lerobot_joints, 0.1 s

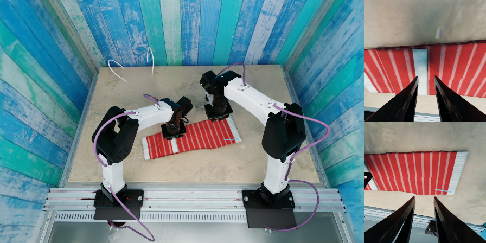R joints 33 112 97 -75 0 17, 312 -106 128, -1 -1 -100, 26 -96 1, 30. L joints -40 112 75 -53 0 -54, 272 81 33, 0 0 -100, 24 -97 0, 30. Camera -108 22 852, 49 2 -87, 1 -100 -2
{"right_j1.pos": 32.5, "right_j2.pos": 111.7, "right_j3.pos": 97.0, "right_j4.pos": -75.5, "right_j5.pos": 0.2, "right_j6.pos": 17.0, "right_grip.pos": 33, "left_j1.pos": -39.7, "left_j2.pos": 112.1, "left_j3.pos": 75.5, "left_j4.pos": -53.3, "left_j5.pos": -0.5, "left_j6.pos": -53.5, "left_grip.pos": 33}

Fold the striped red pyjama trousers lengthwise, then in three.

{"right_j1.pos": 32.5, "right_j2.pos": 111.7, "right_j3.pos": 97.0, "right_j4.pos": -75.5, "right_j5.pos": 0.2, "right_j6.pos": 17.0, "right_grip.pos": 33, "left_j1.pos": -39.4, "left_j2.pos": 111.9, "left_j3.pos": 73.9, "left_j4.pos": -52.2, "left_j5.pos": -0.3, "left_j6.pos": -53.3, "left_grip.pos": 33}
